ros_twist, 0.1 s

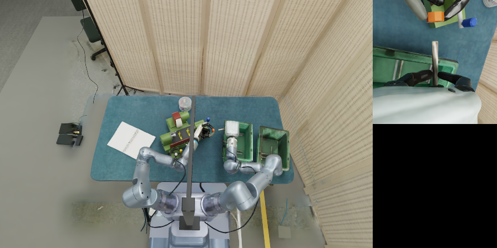R 461 -227 232, 34 5 -94, 93 15 34, 9, tips 1 107 99, -20 120 129, -26 79 87, -42 75 79, -59 69 78. L 444 -135 236, 16 -99 0, 99 16 0, 23, tips 2 93 115, 21 117 144, 30 69 105, 44 68 91, 58 62 77. Camera -152 -7 1407, 48 3 -88, 3 -100 -2

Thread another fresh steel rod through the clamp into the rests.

right_twist: {linear: {x: -0.002, y: 0.027, z: -0.005}, angular: {x: 0.00, y: 0.00, z: 0.00}}
right_gripper: {position: 0.000}
right_thumb: {thumb_x: 0.000, thumb_y: 0.000, thumb_z: 0.000}
right_index: {index_x: 0.000, index_y: 0.000, index_z: 0.000}
right_middle: {middle_x: 0.000, middle_y: 0.000, middle_z: 0.000}
right_ring: {ring_x: 0.000, ring_y: 0.000, ring_z: 0.000}
right_little: {little_x: 0.000, little_y: 0.000, little_z: 0.000}
left_twist: {linear: {x: 0.000, y: 0.000, z: 0.000}, angular: {x: 0.00, y: 0.00, z: 0.00}}
left_gripper: {position: 0.000}
left_thumb: {thumb_x: 0.000, thumb_y: 0.000, thumb_z: 0.000}
left_index: {index_x: 0.000, index_y: 0.000, index_z: 0.000}
left_middle: {middle_x: 0.000, middle_y: 0.000, middle_z: 0.000}
left_ring: {ring_x: 0.000, ring_y: 0.000, ring_z: 0.000}
left_little: {little_x: 0.000, little_y: 0.000, little_z: 0.000}
